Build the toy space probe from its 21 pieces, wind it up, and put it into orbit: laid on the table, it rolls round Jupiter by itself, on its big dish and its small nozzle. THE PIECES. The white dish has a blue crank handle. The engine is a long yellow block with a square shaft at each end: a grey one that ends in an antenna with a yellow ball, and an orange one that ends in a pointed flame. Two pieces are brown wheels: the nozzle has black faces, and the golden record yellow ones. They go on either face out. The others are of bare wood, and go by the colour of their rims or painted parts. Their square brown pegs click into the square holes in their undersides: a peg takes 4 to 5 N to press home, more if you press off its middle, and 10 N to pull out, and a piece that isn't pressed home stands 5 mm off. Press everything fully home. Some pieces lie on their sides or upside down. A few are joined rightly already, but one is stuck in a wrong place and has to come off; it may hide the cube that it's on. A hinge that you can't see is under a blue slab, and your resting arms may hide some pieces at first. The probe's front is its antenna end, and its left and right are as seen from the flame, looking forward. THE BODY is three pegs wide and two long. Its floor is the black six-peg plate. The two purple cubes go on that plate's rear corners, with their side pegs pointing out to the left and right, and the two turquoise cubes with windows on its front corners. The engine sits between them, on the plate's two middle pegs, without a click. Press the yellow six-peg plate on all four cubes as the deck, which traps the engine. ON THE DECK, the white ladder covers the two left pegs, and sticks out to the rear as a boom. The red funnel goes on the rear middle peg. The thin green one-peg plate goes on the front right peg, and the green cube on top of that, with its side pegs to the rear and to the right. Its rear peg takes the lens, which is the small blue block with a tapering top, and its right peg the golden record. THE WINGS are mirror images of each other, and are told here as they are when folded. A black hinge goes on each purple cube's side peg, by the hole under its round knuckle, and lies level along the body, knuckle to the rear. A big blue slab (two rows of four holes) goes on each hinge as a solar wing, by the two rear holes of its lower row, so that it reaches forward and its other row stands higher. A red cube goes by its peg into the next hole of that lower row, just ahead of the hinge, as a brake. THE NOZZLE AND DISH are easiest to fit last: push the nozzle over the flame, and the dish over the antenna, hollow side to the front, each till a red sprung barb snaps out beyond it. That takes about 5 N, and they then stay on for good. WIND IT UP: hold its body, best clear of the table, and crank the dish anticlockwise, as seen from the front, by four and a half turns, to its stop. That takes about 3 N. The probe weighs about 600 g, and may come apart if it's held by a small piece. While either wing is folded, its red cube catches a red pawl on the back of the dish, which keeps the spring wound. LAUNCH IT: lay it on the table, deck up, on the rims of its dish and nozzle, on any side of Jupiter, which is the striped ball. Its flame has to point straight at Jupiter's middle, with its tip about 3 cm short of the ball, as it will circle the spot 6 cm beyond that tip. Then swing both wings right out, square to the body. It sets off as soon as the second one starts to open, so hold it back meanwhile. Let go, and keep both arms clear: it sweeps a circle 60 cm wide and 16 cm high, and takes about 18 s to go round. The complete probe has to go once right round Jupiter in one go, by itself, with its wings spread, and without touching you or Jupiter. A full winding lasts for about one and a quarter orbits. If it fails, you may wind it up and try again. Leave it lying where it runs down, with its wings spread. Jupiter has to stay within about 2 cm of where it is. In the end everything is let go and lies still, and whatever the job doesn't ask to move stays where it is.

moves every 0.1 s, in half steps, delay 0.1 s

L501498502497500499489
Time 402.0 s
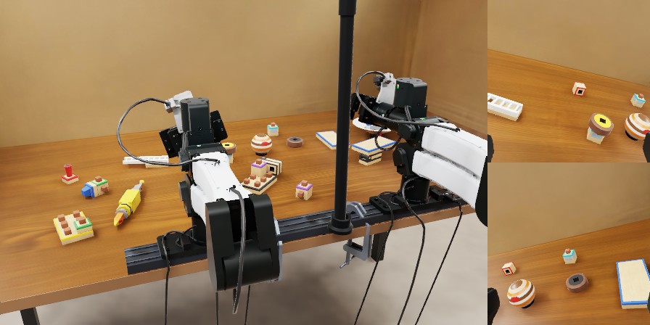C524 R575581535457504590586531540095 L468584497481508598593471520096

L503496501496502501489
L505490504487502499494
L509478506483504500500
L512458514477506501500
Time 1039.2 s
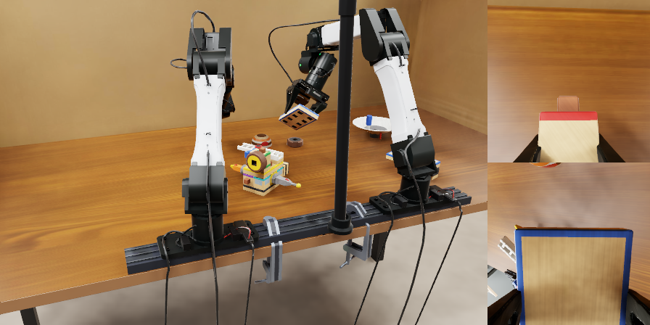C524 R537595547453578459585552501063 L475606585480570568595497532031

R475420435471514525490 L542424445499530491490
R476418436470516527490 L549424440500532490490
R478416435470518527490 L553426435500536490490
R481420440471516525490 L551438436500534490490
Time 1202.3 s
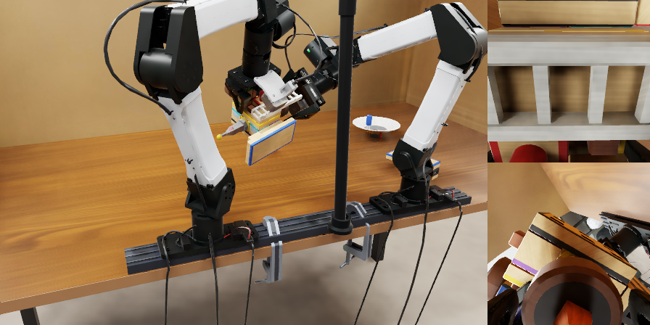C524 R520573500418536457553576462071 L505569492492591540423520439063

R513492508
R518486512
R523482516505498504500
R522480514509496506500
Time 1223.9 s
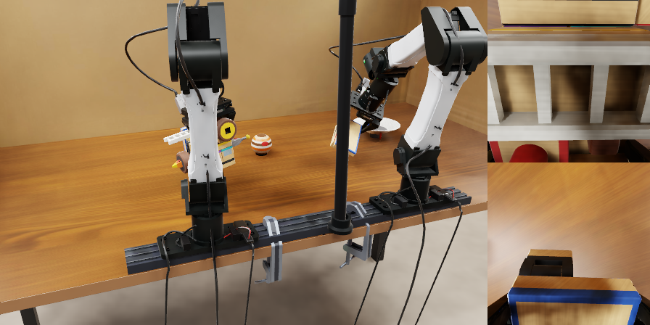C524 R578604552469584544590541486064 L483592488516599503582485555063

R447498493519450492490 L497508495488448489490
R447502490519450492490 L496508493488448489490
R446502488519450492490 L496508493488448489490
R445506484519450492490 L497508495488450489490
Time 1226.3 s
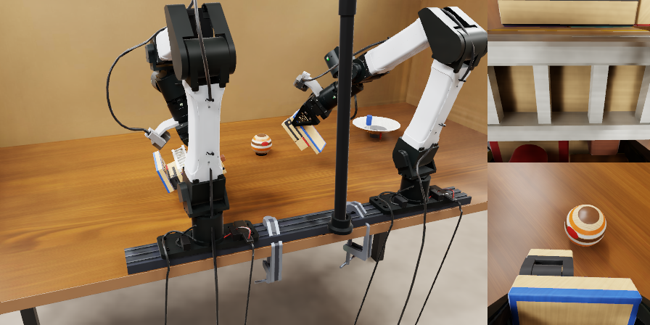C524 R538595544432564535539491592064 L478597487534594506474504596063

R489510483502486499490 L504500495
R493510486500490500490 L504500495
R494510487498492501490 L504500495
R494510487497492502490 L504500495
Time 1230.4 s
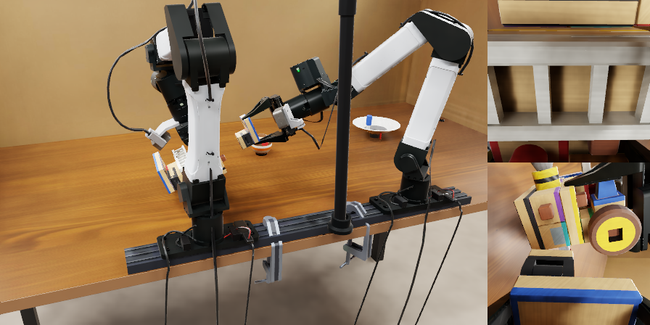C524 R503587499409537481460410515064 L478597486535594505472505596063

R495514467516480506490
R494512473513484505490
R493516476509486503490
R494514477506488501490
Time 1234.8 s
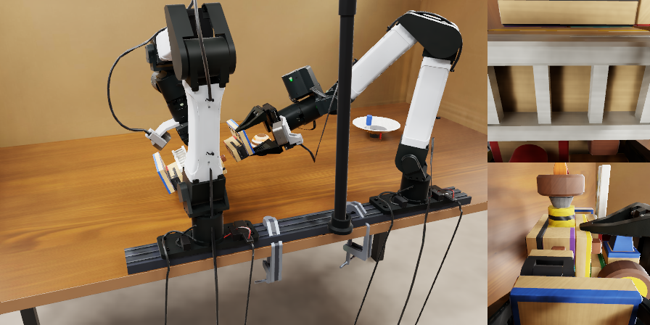C524 R499591489411536471463407496064 L478597486535594505472505596063

L520498501
L520496501499500496490
L519496499
L514496500
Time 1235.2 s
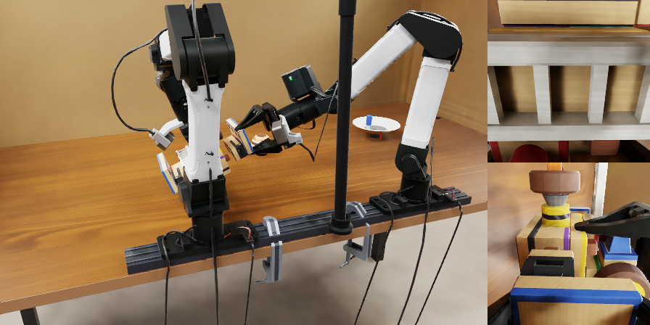C524 R499591489411536471463407496064 L480597487536593504473506596063

L510498500
L507496500
L504496499
L504496499
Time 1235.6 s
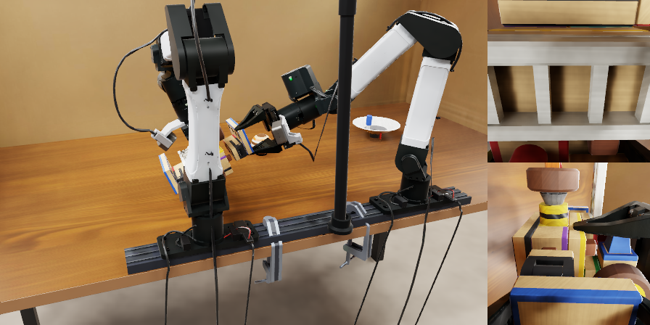C524 R499591489411536471463407496064 L481597486537593504473507596063

L506496501
L506496501
L504496499
L504496499
L504496499
L506496501
L506496501
L504496499
L503496501
L503496501
L501494502
L499492503
L498490504
L497488507501498502490
L496490508
L495490511
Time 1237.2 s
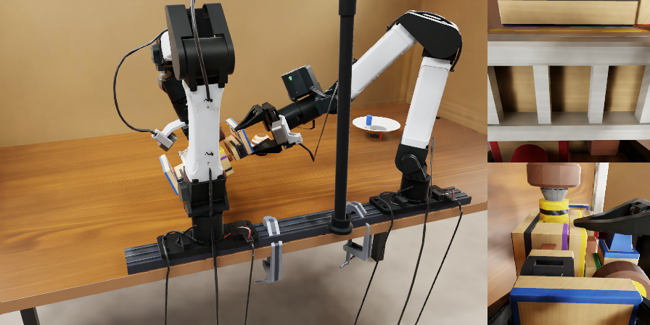C524 R499591489411536471463407496064 L482597486538593502473509596063

L496490512
L495490511
L495490511
L493490512
L496490512
L496490512
L495490511
L495490511
L495490511
L495490511
L495490511
L491484518508500504490
L489480522509500506490
L491484518508500504490
L492492510505500504490
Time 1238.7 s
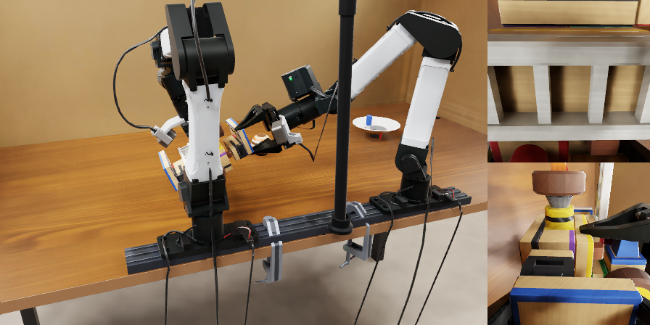C524 R499591489411536471463407496064 L481595487537593505472506596063

L498500501501500502490
L501504497498500501490
L503508493497500499490
L503508493
L503508493
L503508493
L503508493
L503508493
L501506494
L501504497
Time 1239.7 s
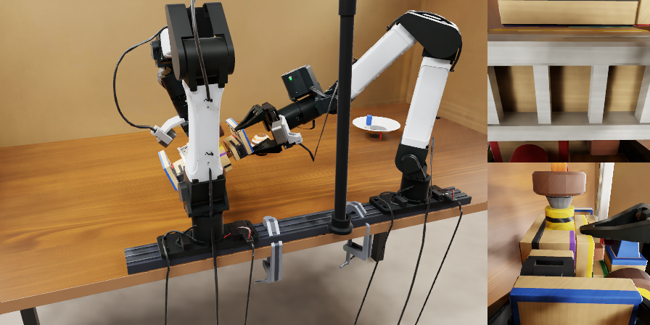C524 R499591489411536471463407496064 L481596487537593505472507596063

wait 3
L503500501
L504500502501500497490
L505500504
L505500504501500494490
L508500504500500493490
L511498505500500493490
L512498507500500493490
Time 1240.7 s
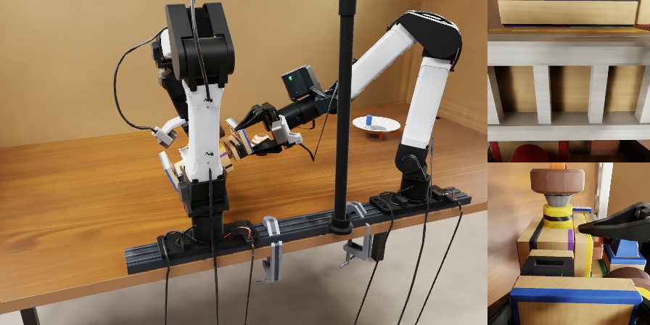C524 R499591489411536471463407496064 L482596487538592504472507596063

L511498505500500493490
L512498507500500493490
L512498507500500493490
L512498507500500493490
L512498507500500493490
L512498507500500493490
L512498507502498492490
L511496505503500493490
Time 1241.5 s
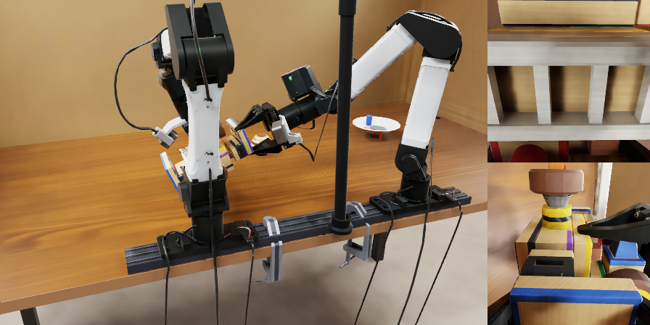C524 R499591489411536471463407496064 L483596487539592504472508596063

L504498502
hold
hold
R499500498501498497490
R495500496501496494490
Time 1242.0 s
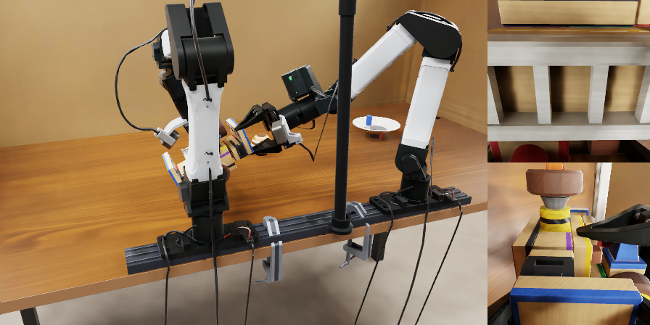C524 R499591489411536471463407496064 L483596488540591504472508596063

R494500492501496494490 L513492505503500491490
R495502489 L527484511505498482490
R495504489501492497490 L538476513508498476490
R492506488498488494490 L550470517510498469490
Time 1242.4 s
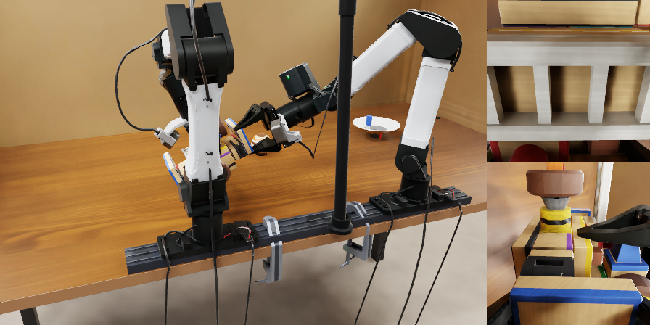C524 R498591489412538471461408496064 L484596488541591505472508596063

R494510485497490499490 L556464518511498463490
R500514483495494506490 L565456521512496458490
R503512479498500504490 L565456521514498457490
R503510476499502498490 L566456523514498457490
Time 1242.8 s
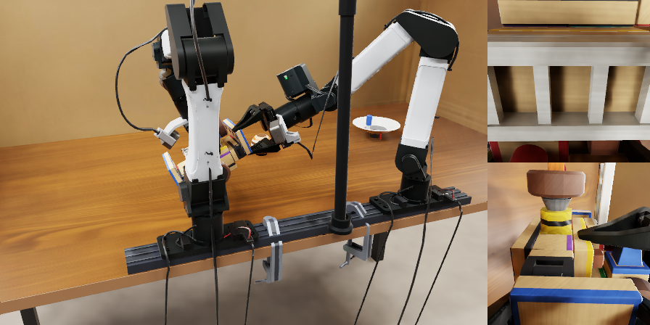C524 R498591489413538470462408495064 L483596488540591505471508595063

R501506480500500493490 L568456522514498457490
R499502484500494490490 L569454523514496457490
R501502487498494494490 L554464519511496463490
R500502490498496501490 L542474515508498473490
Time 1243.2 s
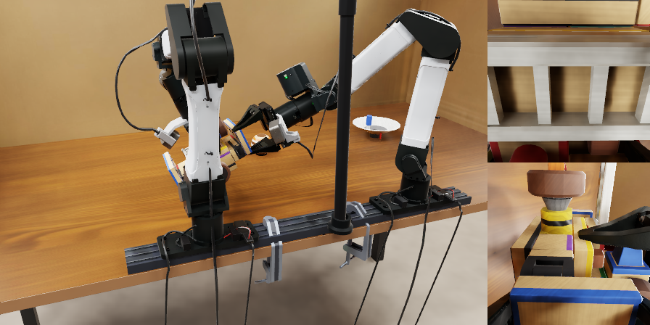C524 R498591489413540471460409495064 L484596488541591505472508596063

R503504491 L532480512507498478490
R503506491 L532480512507498478490
R504504492 L526484509505498482490
R504502492497498502490 L520486508504498485490
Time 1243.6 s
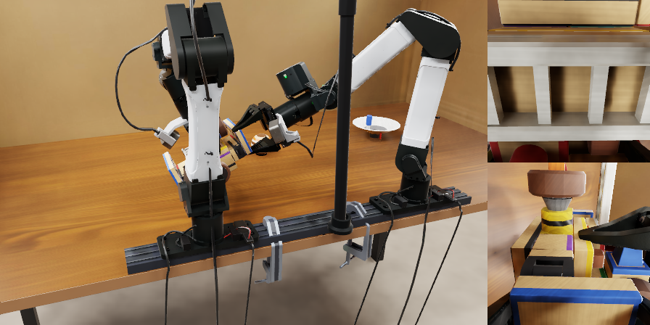C524 R498591489413540471460409494064 L484596488541591505472508596063

R504502495 L516490506502498489490
R504502495 L511492505502498492490
R505500497 L507496503501498494490
R505500497 L501498502501500497490
R505500497498500504490 L500500500500500500490
R505500497
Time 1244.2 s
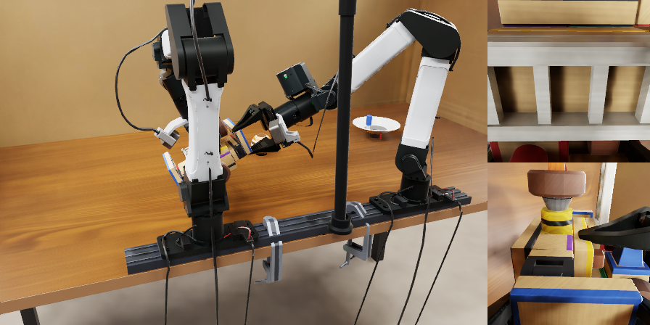C524 R498591489413540471460409494064 L484596488541591505472508596063

R505500497
R505500497
R505500497
R505500497
R505500497
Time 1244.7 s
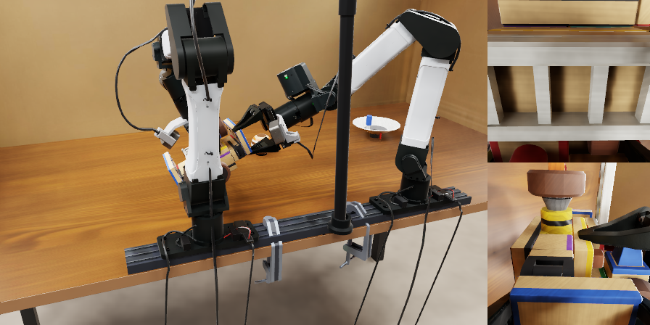C524 R498591489413539471460408494064 L484596488541591505472508596063

R503500498
R503500498
R503498498
R503500498
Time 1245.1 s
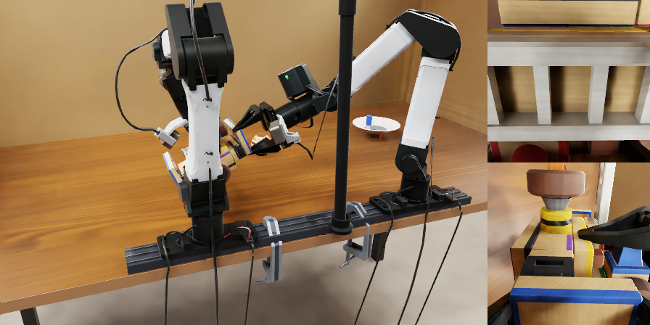C524 R498591489412539471461408494064 L484596488541591505472508596063

R503498498
R503500498
R503500498
R503498498497498499520
R503498498497498499520
R503498498497498499518
R505502497 L496502501
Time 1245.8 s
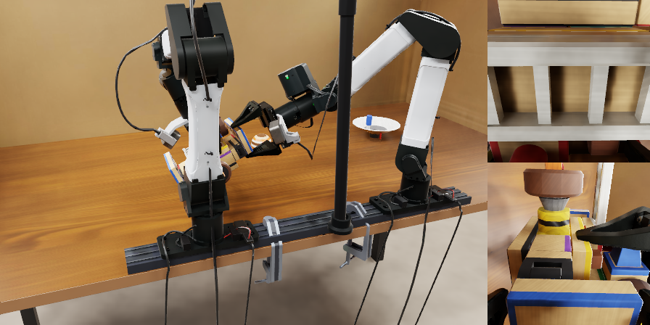C524 R498591489412538471462408494082 L484595488542591505472508596063

R505500497 L494502499
R505502497 L494502499
R505502497 L494502499
R505502497 L494502499
R505502497 L494502499
R505502497 L494502499
R504502495 L494502499
R503502498 L494502499
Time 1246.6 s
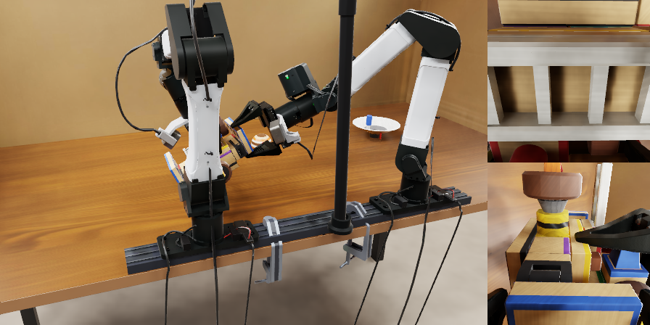C524 R498590489412538471462408494083 L484595488542591505472508596063

R503502498 L494502499
hold
hold
hold
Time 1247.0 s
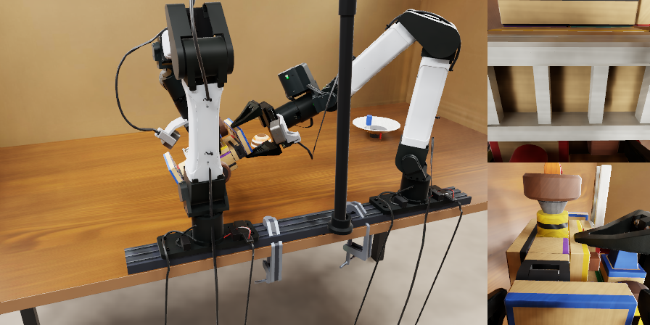C524 R498590489412538470462408494083 L484596488541591505472508596063

hold
hold
hold
hold
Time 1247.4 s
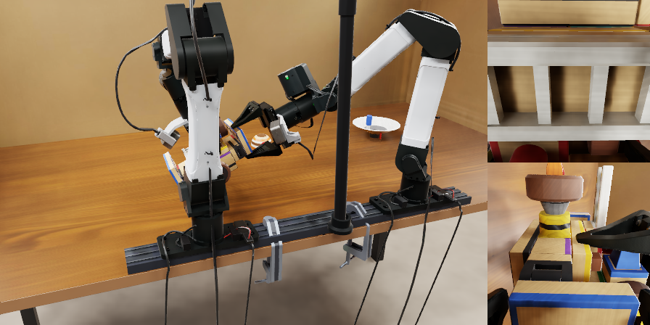C524 R498591488413538470461408495083 L484596488541591505472508596063

hold
R503498501
R507498503
R516494506
R524490510
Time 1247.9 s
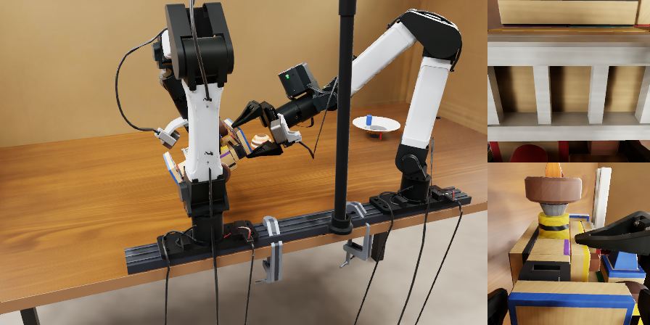C524 R499590488413538469461408495083 L484596488541591504472508596063

R532490515
R532496515
R530502511
R524506508
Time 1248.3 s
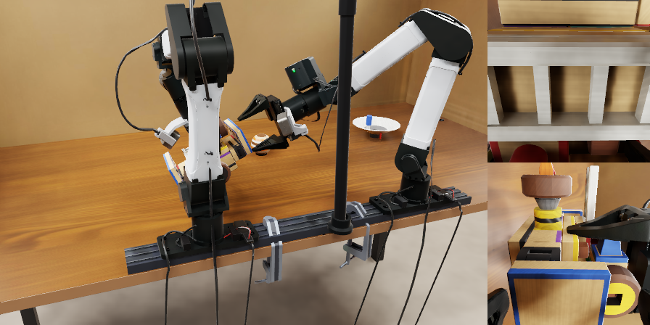C524 R502587490412537470462408496083 L484596488541591504472508596063

R522508504
R521508505
R522508507
R519508506
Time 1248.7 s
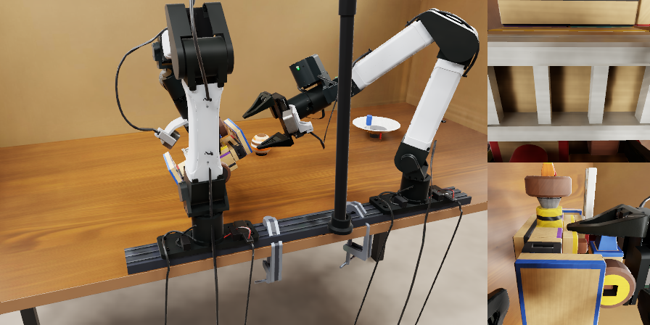C524 R505585491412537470462408496083 L484596488541591504472508596063

R518510505
R515512504
R512514504
R509514503
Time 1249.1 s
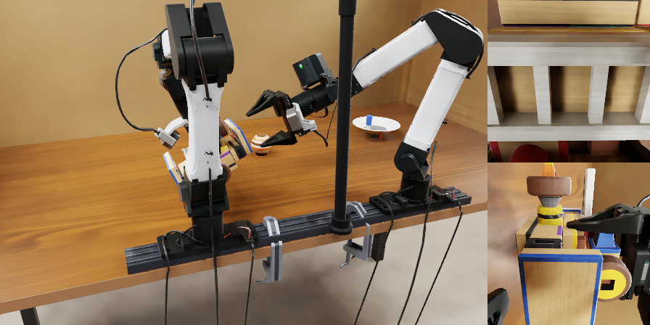C524 R507585491412537469462407496083 L484596488541591504472508596063

R508514504
R508516504
R504512502
R504510502
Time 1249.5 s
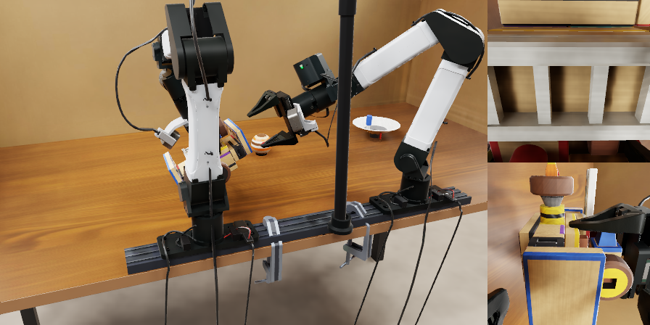C524 R507585492412537469462408496083 L484596488541591504472508596063

R504510502
R504510502
R504510502
R504510502
R501508502
R501506502
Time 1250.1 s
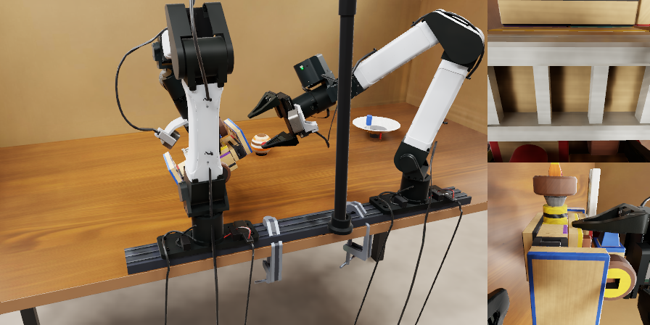C524 R508586492413538469462408495083 L484596488541591504472508596063

hold
hold
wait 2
R499496506500502500460
R498490511501504502460
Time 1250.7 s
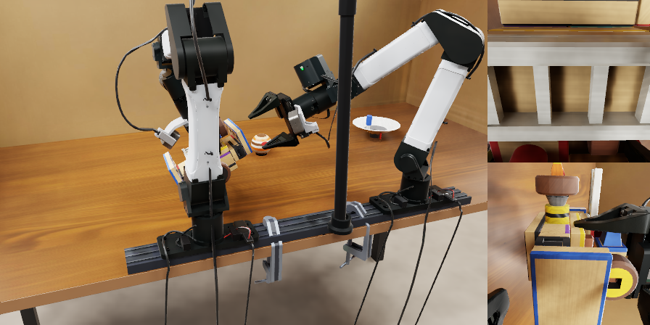C524 R508586492413538470462408495083 L484596488541591504472508596063

R497472531499510506475
R497454546500514510493
R497424567498522516500
R498396579497526521500
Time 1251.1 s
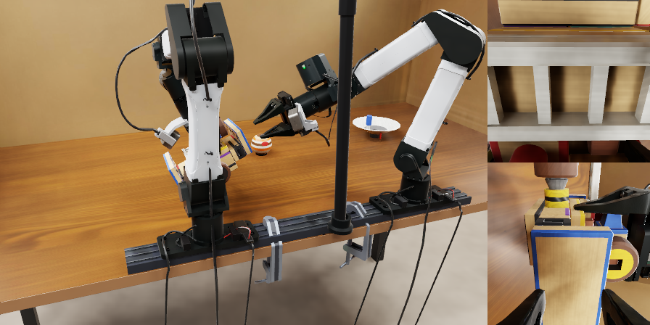C524 R509585497411537475462407498038 L484596488541591504472508596063

R503376590496530527500
R509372591496530527500
R519372589496530527500
R525368587497530528500
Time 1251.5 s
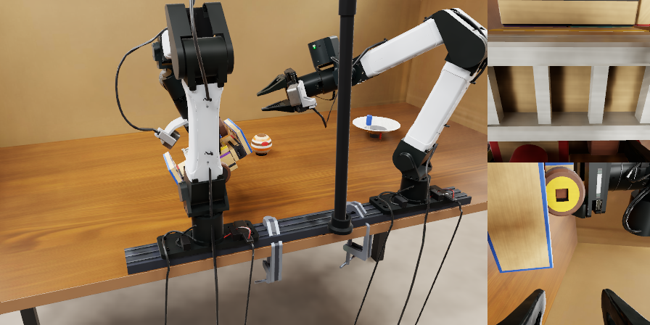C524 R511570512404527490473404504038 L484596488541591504472508596063

R535364583497530528500
R542364580497528528500
R551364574500528529500
R556366568502528528500
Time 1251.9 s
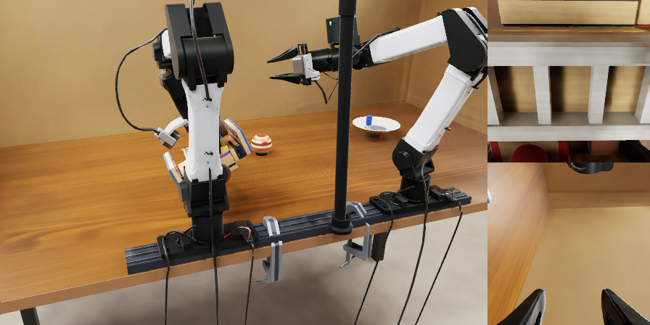C524 R516555525401516506484402507038 L484596488541591504472508596063

R563368561504528527500
R570366557504528527500
R576368552505528525500
R582368546508528526500
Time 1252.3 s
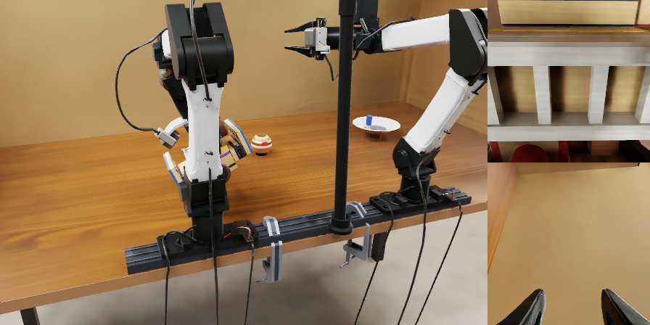C524 R529536539403503525499400507038 L484596488541591504472508596063

R586372538510528525500
R589374531510530525500
R593376524509530523500
R599378517511532524500
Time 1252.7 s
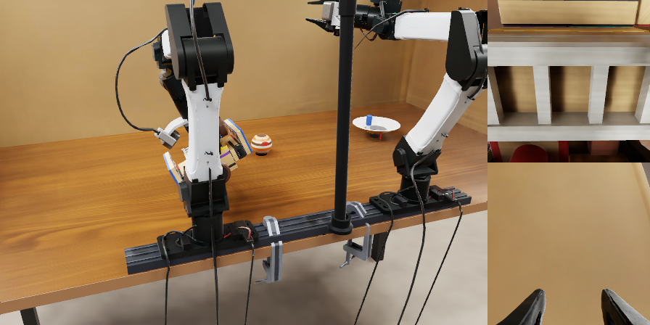C524 R542522546409492540509400502038 L484596488541591504472508596063

R602380511512532521500
R604386507513534520500
R607390500515534519500
R609396496514536517500
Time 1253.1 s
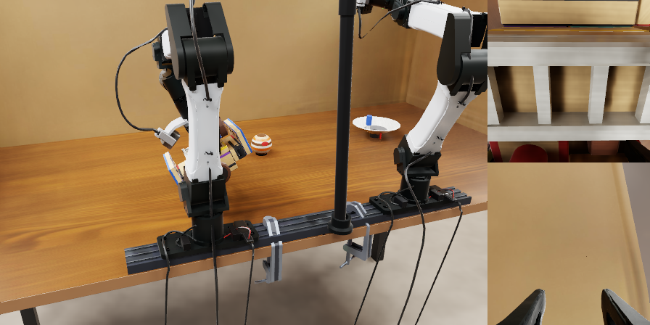C524 R562504551421480558518402491038 L484596488541591504472508596063

R596408492513534515500
R584418489512530514500
R574428488511528512500
R577434489511528509500
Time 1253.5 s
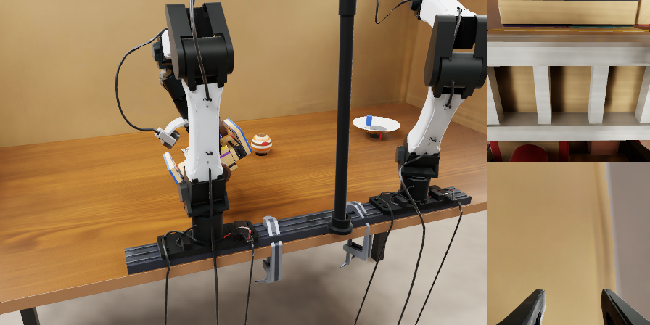C524 R579494552435472571520404481038 L484596488541591504472508596063

R578436486513530508500
R572440485513528508500
R573446487512530507500
R574450488510530508500
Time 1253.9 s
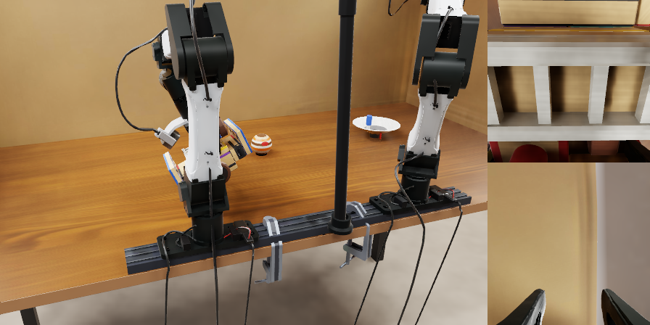C524 R593488552449468580519405474038 L484596488541591504472508596063

R570454489511530505500
R547460490509520506500
R540466495508516504500
R541470496508516504500
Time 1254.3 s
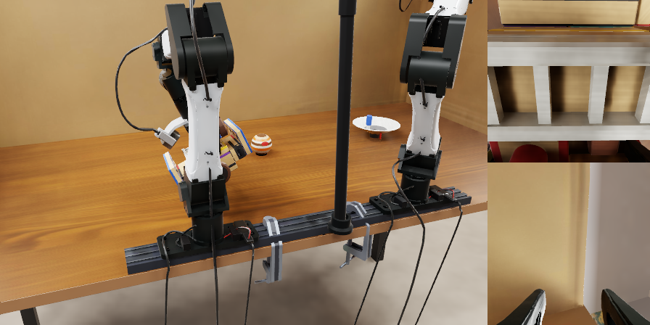C524 R603485551461466585515406470038 L484596488541591504472508596063

R542472498508516504500
R535476498506514505500
R530476499506512505500
R528476498506512505500
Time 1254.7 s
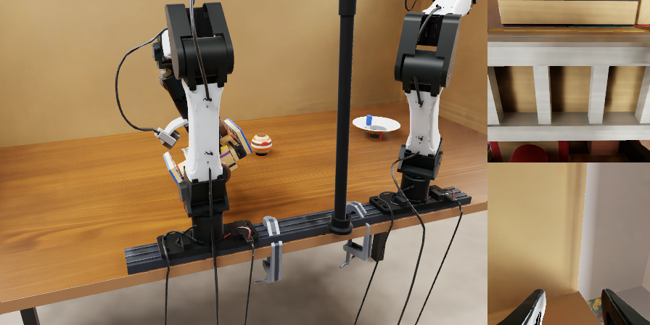C524 R608484551467465588513406468038 L484596488541591504472508596063

R526478499506512505500
R526476499506512505500
R529476500506512505500
R527476501506512505500
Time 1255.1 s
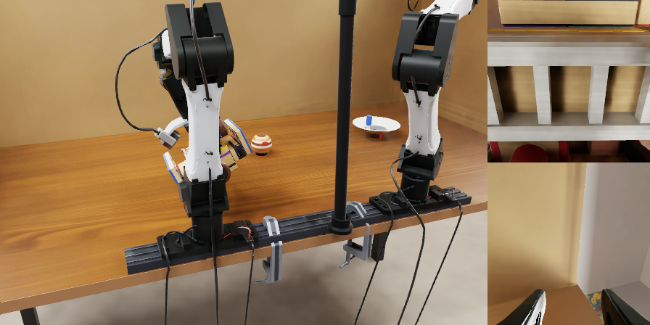C524 R611484551469465589513406467038 L484596488541591504472508596063

R522476500508510504500
R513474498508508504500
R513474498508508504500
R513476498506506505500
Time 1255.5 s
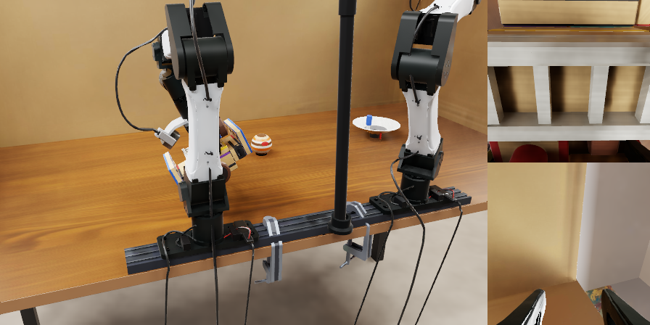C524 R613485551471465589512406467038 L484596488541591504472508596063

R513476498506506505500
R512476499506506505500
R511476498508506504500
R511474498508506504500
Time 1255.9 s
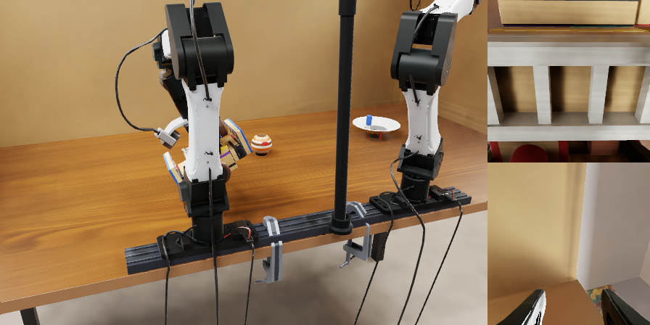C524 R613485551472465589512406467038 L484596488541591504472508596063

R511476498506506505500
R512478499506506505500
R510478500506506505500
R510478500506506505500
R512476499506506505500
R512476499506506505500
R512478499506506505500
R510478500506506505500
R540482499506516505500
R572486502504526507500
